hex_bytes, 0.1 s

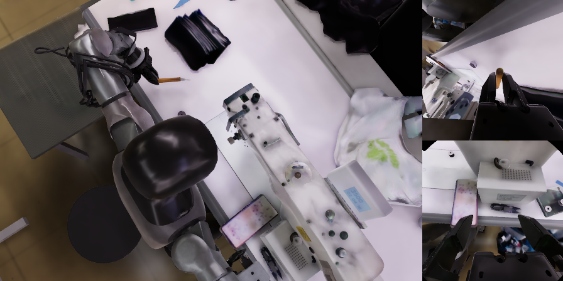R 108 958 -136, 54 74 40, 60 0 -80, 81. L -159 1004 378, 47 83 -31, -7 38 92, 11. Camera 1051, 0 98 19, 100 0 0

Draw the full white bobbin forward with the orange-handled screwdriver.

8008008008008008000017F37D981082F7EC7B6FFF
